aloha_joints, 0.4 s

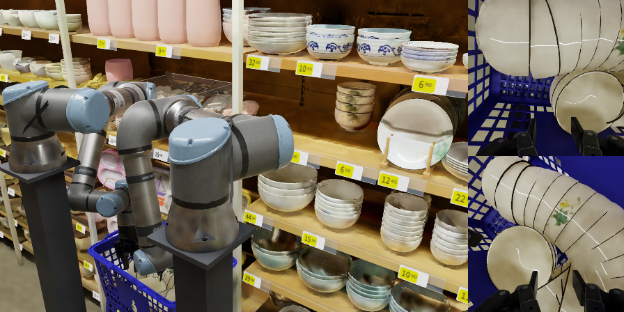R joints -21 -186 -101 33 95 31, 278 105 -478, 2 30 -95, 62 -75 -22, 48. L joints -64 -190 -122 28 86 20, 239 253 -477, -18 -17 -97, 13 -98 15, 48. Camera -569 -807 485, 75 55 -38, 59 -80 0
[-1.115, -3.308, -2.134, 0.496, 1.499, 0.346, 0.54, -0.374, -3.245, -1.755, 0.580, 1.661, 0.536, 0.54]

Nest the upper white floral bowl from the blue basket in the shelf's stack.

[-1.137, -3.375, -2.062, 0.493, 1.495, 0.324, 0.33, -0.366, -3.306, -1.668, 0.557, 1.659, 0.546, 0.25]
